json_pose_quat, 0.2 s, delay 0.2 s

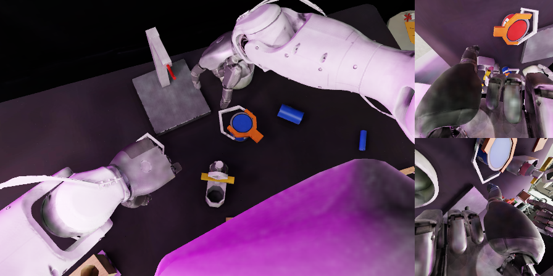R 529 -41 75, -34 13 -93, -87 -41 26, 76, tips -52 -57 196, -50 -149 200, -24 -81 96, -2 -80 89, 17 -88 80. L 350 145 128, 11 4 -99, 58 -82 3, 56, tips -47 66 189, -48 137 195, -24 86 93, -4 87 86, 15 92 76. Camera 187 88 795, 31 -10 -94, -31 -95 0
{"right": {"position": [0.529, -0.041, 0.075], "rotation": [0.041, 0.820, -0.542, -0.180], "gripper": 0.076, "thumb": [-0.052, -0.057, 0.196], "index": [-0.050, -0.149, 0.200], "middle": [-0.024, -0.081, 0.096], "ring": [-0.002, -0.080, 0.089], "little": [0.017, -0.088, 0.080]}, "left": {"position": [0.350, 0.145, 0.128], "rotation": [0.003, -0.951, -0.303, -0.057], "gripper": 0.056, "thumb": [-0.047, 0.066, 0.189], "index": [-0.048, 0.137, 0.195], "middle": [-0.024, 0.086, 0.093], "ring": [-0.004, 0.087, 0.086], "little": [0.015, 0.092, 0.076]}}

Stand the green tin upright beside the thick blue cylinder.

{"right": {"rotation": [0.040, 0.820, -0.541, -0.181], "gripper": 0.078, "index": [-0.050, -0.148, 0.200]}, "left": {"position": [0.333, 0.252, 0.089], "rotation": [0.003, -0.940, -0.341, -0.019], "gripper": 0.074, "thumb": [-0.050, 0.059, 0.189], "index": [-0.052, 0.146, 0.195]}}
